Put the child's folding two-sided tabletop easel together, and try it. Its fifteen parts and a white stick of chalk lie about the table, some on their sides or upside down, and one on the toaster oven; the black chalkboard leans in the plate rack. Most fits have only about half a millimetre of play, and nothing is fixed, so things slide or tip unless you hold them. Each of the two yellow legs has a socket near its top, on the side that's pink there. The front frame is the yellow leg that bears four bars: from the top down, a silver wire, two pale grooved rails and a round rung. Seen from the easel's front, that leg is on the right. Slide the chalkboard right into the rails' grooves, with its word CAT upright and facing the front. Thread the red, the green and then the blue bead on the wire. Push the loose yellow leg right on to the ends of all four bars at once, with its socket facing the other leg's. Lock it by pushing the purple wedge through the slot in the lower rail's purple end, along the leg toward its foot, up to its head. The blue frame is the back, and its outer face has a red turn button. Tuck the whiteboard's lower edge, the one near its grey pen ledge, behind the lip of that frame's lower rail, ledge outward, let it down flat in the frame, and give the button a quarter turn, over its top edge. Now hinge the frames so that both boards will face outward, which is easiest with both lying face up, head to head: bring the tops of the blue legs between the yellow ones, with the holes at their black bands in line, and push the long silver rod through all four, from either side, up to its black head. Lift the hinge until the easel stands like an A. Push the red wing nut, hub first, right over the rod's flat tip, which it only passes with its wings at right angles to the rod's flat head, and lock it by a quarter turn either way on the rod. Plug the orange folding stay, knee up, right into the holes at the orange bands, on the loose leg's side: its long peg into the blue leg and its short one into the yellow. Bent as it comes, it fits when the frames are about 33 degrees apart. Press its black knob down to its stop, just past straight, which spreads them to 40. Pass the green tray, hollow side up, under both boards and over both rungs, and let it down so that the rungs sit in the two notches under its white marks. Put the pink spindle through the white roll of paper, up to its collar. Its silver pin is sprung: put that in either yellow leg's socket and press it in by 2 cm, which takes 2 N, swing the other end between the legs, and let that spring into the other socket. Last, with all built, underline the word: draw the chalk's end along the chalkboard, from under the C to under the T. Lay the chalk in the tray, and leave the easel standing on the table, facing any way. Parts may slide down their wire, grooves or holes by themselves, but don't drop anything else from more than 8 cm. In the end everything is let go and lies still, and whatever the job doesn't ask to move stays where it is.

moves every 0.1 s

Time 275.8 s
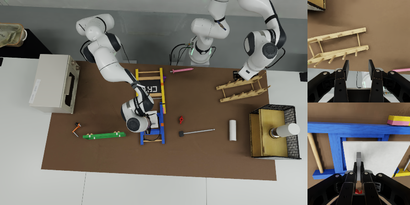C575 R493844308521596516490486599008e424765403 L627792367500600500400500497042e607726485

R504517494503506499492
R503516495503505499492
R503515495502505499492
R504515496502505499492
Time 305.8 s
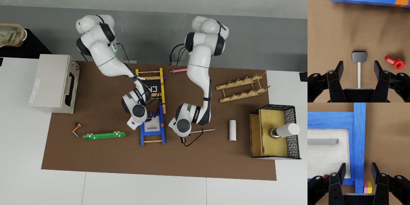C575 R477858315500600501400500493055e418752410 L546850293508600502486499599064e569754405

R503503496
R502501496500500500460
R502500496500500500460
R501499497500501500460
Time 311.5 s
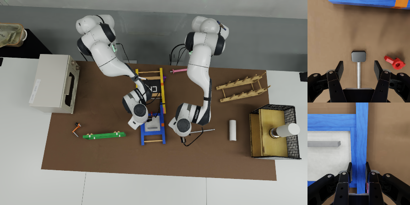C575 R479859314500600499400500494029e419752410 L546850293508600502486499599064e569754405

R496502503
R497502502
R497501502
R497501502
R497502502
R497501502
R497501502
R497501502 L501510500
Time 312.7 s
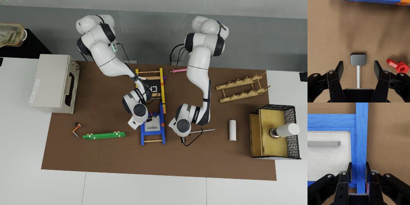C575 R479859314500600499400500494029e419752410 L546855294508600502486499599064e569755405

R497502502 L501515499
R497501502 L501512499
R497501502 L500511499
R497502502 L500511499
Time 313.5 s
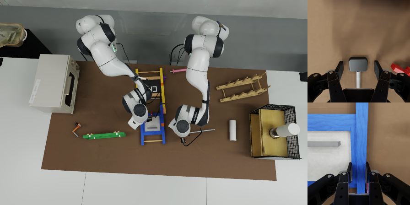C575 R479859314500600499400500494029e419752410 L547862294509600502486500599064e568757403

R497501502 L500502499
R497501502 L500502499
R497502502 L500502499
R497502502 L500502499
R497501502
R497501502
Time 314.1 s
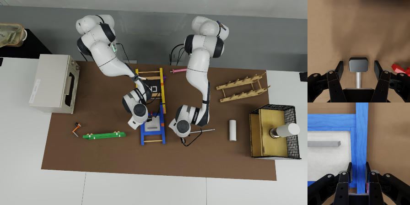C575 R479859314500600499400500494029e419752410 L547862294508600502486500599064e568757403

R497501502
R497501502
R497502502
R497501502
R497501502
R497501502 L499499499500500499460
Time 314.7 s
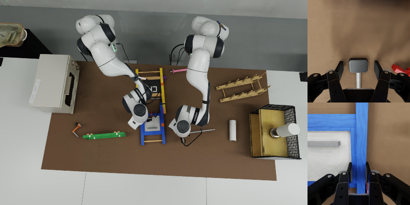C575 R479859314500600499400500494028e419752410 L547862294508600502486499599064e569757403

R497501502 L499499499500500499460
R497502502 L500499499500500499460
R497502502 L500499499500500499460
R497501502 L500500500500500499463
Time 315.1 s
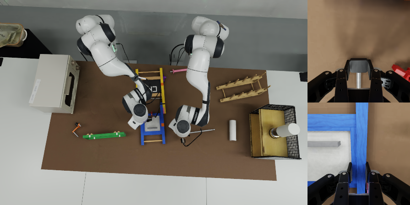C575 R479859314500600499400500494028e419752410 L547862294508600501486500599038e569757403

R497501502 L500500500500500499463
R497502502 L500500500500500499463
R497501502
R497501502
R497501502
R497502502
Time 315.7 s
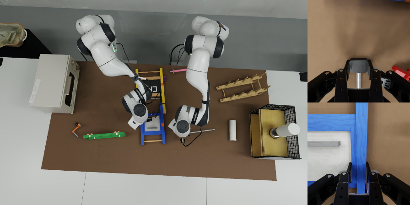C575 R479859314500600499400500494028e419752410 L546862293508600501486500599038e568757403

R497501502 L502500501
R497501502 L502500501
R497502502 L502500501
R497501502 L502500501
R497501502 L502500501
R497501502 L502500501
R497502502 L502500501
R497501502 L502500501
R497501502 L502500501
R497501502
R497502502
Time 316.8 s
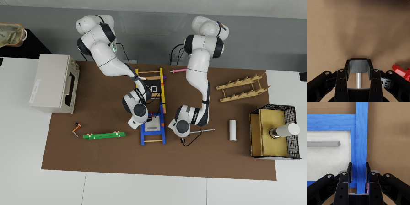C575 R479859314500600499400500494028e419752410 L547862294509600501486500599038e568757403

R497501502
R497501502
R497501502
R497501502 L500487500
R497501502 L500475500
R497501502 L499461500500498501490
R497502502 L499449501500496501490
R497502502 L499444504499488501490
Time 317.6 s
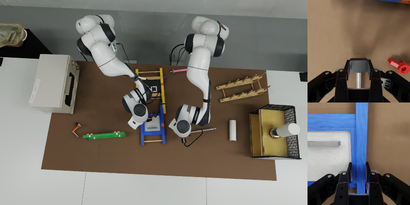C575 R479859314500600499400500494028e419752410 L547854293509600502483499599038e569755404

R497501502 L500444507499481501490
R497501502 L502453511499477501490
R497502502 L503461513500475501490
R497501502 L504472515500474502490
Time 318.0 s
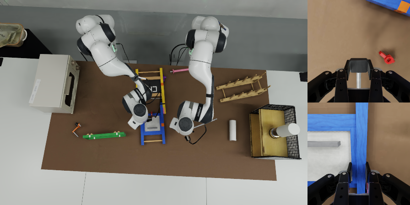C575 R479859314500600499400500494028e419752410 L549841295510599503464500593038e570751407

R497501502 L504479516500473502490
R497501502 L504485519500472503490
R497501502 L504489522500472504490
R497501502 L504493525500472504490
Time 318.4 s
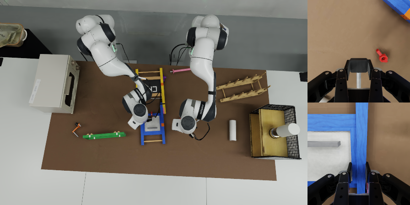C575 R479859314500600499400500494028e419752410 L552837298511599505440502580038e571748410

R497501502 L505494528500472505490
R497502502 L506496529500473505490
R497501502 L506497530500473505490
R497501502 L507499530499472505490
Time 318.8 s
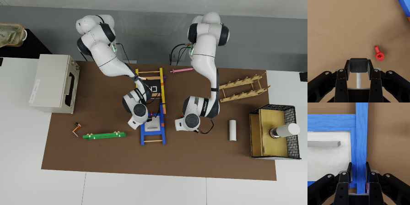C575 R479859314500600499400500494028e419752410 L557836304510599508418503557038e572744414

R497502502 L506501530499472505490
R497501502 L506502529498472506490
R497501502 L505502528497472506490
R497502502 L505502527497472506490
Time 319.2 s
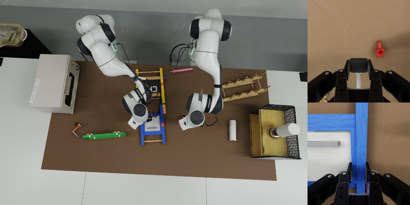C575 R479859314500600499400500494028e419752410 L561838311508599511407504535038e574740418

R497501502 L505501527497472506490
R497501502 L505500527496472505490
R497501502 L505499526496472505490
R497501502 L504498526496473505490
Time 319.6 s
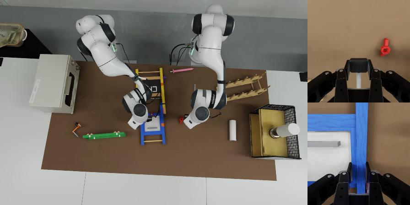C575 R479859314500600499400500494028e419752410 L566839318505599512400505504038e577736423

R497501502 L504498526496472506490
R497501502 L504497526496472506490
R497502502 L504497526496472506490
R497501502 L504496526496472506490
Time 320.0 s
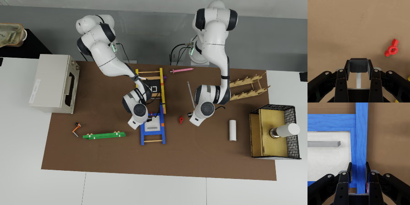C575 R479859314500600499400500494028e419752410 L570839324503599512403505477038e580732428

R497502502 L503495526496472505490
R497501502 L503494526496472505490
R497501502 L503494525496472505490
R497501502 L504493525495472505490
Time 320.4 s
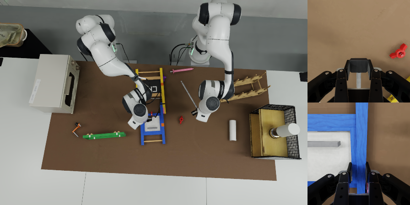C575 R479859314500600499400500494028e419752410 L574838331500599512413506450038e584729434

R497501502 L504493525495472505490
R497501502 L505493525495472505490
R497501502 L505494525495472504490
R497502502 L506495524495472504490
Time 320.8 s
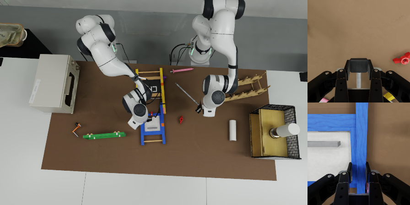C575 R479859314500600499400500494028e419752410 L578838337496599510431505428038e589726441

R497502502 L506496523495473503490
R497501502 L507499522495473503490
R497501502 L508501520495473502490
R497502502 L508505519495473502490
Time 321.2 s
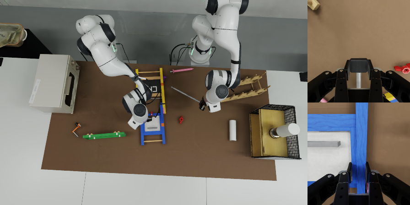C575 R479859314500600499400500494028e419752410 L580838342494599508451504413038e593725447

R497501502 L507508518495473502490
R497501502 L506514517495473502490
R497501502 L505519516495473501490
R497501502 L502528513496473501490
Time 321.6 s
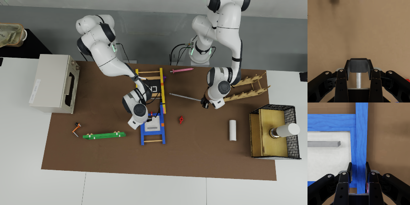C575 R479859314500600499400500494028e419752410 L584843347493600506477504403038e595724450

R497501502 L499532510496475501490
R497501502 L497527507496480502490
R497501502 L495526502496485502490
R497502502 L494523499496489503490
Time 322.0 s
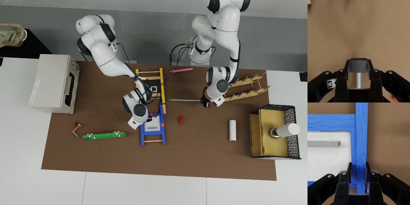C575 R479859314500600499400500494028e419752410 L585853351493600504498504400038e595724449

R497502502 L493521497496492502490
R497501502 L493519496496493502490
R497501502 L494513496496495502490
R497501502 L492510495496496502490
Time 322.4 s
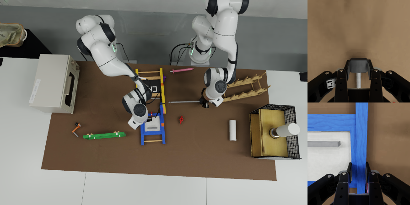C575 R479859314500600499400500494028e419752410 L585858351493600503503504400038e593725446

R497501502 L491507495496497503490
R497502502 L489507495496497503490
R497502502 L491505495496498502490
R497501502 L489504496496498502490
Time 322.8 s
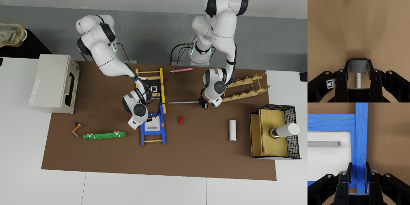C575 R479859314500600499400500494028e419752410 L583860351493600503504504400038e592725445

R497501502 L487502496496498502490
R497501502 L488501496496498503490
R497501502 L490500496496498503490
R497501502 L492500495496498502490
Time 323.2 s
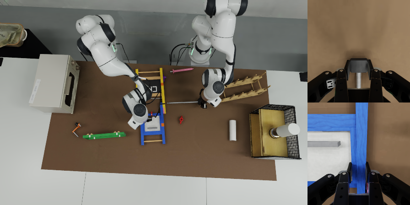C575 R479859314500600499400500494028e419752410 L582860351493600503504504400038e592725445

R497502502 L493500495496498502490
R497502502 L493500495496498502490
R497501502 L493500496496498502490
R497501502 L495500497497498502490
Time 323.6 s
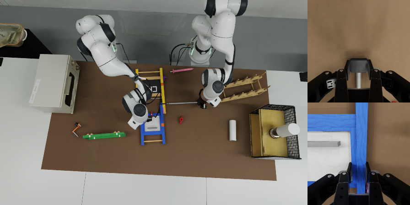C575 R479859314500600499400500494028e419752410 L581860350492600501505501400038e591725445

R497502502 L497500499
R497502502
R497501502
R497501502
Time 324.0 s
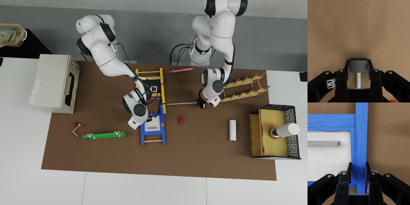C575 R479859314500600499400500494028e419752410 L580860350491600500506500400038e591725445

R497501502
R497502502
R497502502
R497501502
R497501502
R497501502
R497501502
R497501502
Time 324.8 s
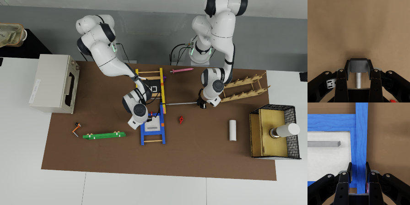C575 R479859314500600499400500494028e419752410 L580860350491600499506500400038e591725445

R497501502
R497501502
R497501502
R497501502 L498501501
R497501502 L496501502500501501490
R497501502 L494501502
R497501502 L493500501
R497501502 L493500500
R497501502 L493500499
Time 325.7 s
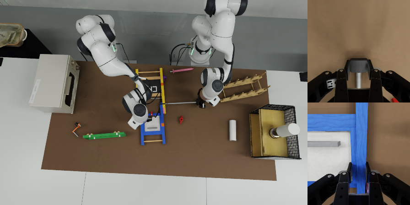C575 R479859314500600499400500494028e419752410 L579860351490600500506500400037e591725445

R497501502 L493500499
R497501502 L492500499
R497501502 L492500498
R497502502 L491500498
R497501502 L491500498
R497501502 L491500498
R497501502 L491500498
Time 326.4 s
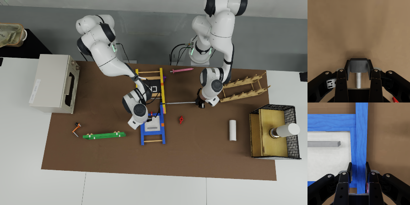C575 R479859314500600499400500494028e419752410 L577860351490599500505500400037e591725445

R497501502 L491500499
R497501502 L492500499
R497501502 L495501499
R497501502 L498501500
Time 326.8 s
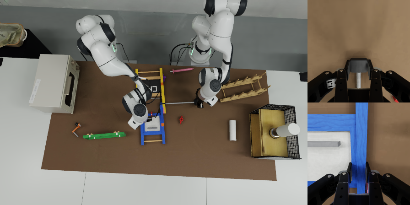C575 R479859314500600499400500494028e419752410 L575860351490599499505500400038e591725445

R497501502
R497501502 L503501499
R497501502 L503501499
R497501502 L503501499
R497501502 L503501499
R497501502 L503501499
R497501502 L503501499
R497501502 L503501499
R497501502 L503501499
R497501502 L503500499
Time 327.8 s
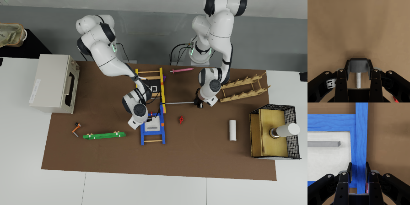C575 R479859314500600499400500494028e419752410 L575860351490599499506500400038e591725445

R497501502 L502500499
R497501502
R497501502 L497499499
R497501502 L494499499
R497501502 L491499499
R497501502 L488499499
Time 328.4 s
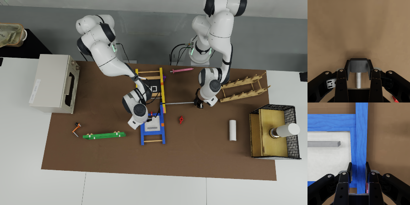C575 R479859314500600499400500494028e419752410 L575860350490599499505500400038e590725445

R497501502 L486500499
R497501502 L485500500
R497501502 L483501500
R497501502 L480500501
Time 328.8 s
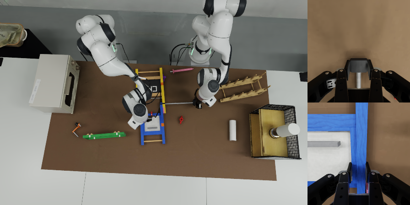C575 R479859314500600499400500494028e419752410 L573860350490600499504500400038e590725444

R497501502 L476500501
R498501501 L473501501
R498501501 L472501501
R498501501 L474501501
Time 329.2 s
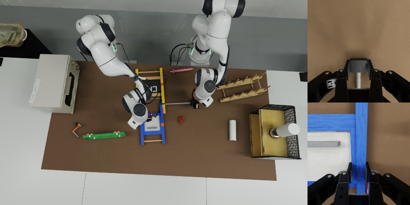C575 R478859315500600499400500494028e419752410 L568860349490600499505500400038e589725444

R498501501 L475501502
R498501501 L476501502
R498501501 L476501502
R498501501 L476501502
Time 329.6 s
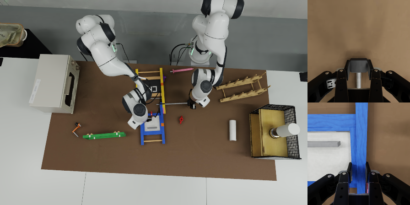C575 R478859315500600499400500494028e419752410 L562860349491600499505500400038e587726443

R498501501 L476501502
R498501501 L476501502
R498501501 L476501502
R498501501 L476501502
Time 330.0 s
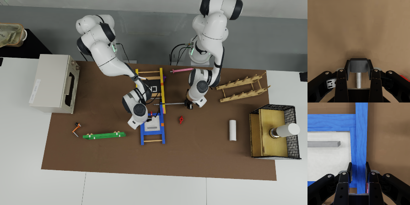C575 R478859315500600499400500494028e419752410 L557860349491600499505500400038e585726442

R498501501 L476501502
R498501501 L476501502
R498501501 L476501502
R498501501 L476501502
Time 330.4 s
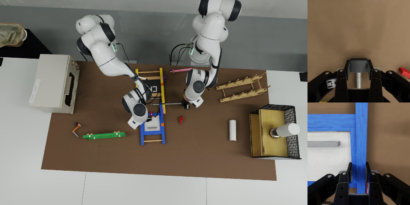C575 R478859315500600499400500494028e419752410 L552860348491600499504500400038e584727441

R498501501 L476501502
R498501501 L476501502
R498501501 L482501502
R498501501 L483501502
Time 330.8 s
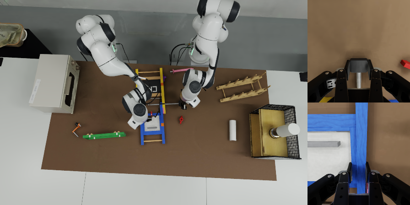C575 R478859315500600499400500494028e419752410 L547860348491600499504499400038e582727440

R498501501 L484501502
R498501501 L484501502
R498501501 L484500502
R498501501 L484500502
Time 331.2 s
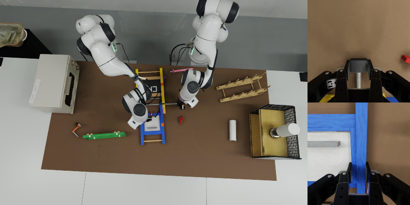C575 R478859315500600499400500494028e419752410 L544860348491600499504499400038e581727440

R498501501 L484500503
R498501501 L486500503
R498501501 L489500503
R498501501 L491500503
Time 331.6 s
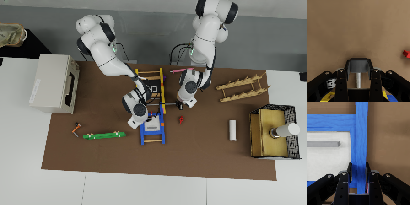C575 R478859315500600499400500494028e419752410 L542860348491600499504499400038e580728439

R498501501 L493500503
R498501501 L494500503
R498501501 L495500503
R498501501 L496500502
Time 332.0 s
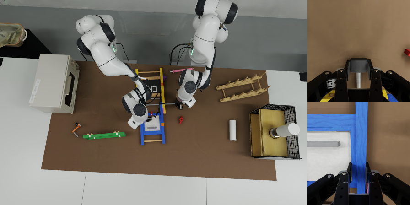C575 R478859315500600499400500494028e419752410 L541860348490600499505500400038e580728439

R498501501 L498500502
R498501501
R498501501
R498501501
R498501501
R498501501
R498501501
R498501501 L496500501
R498501501 L493500500
R498501501 L490500500
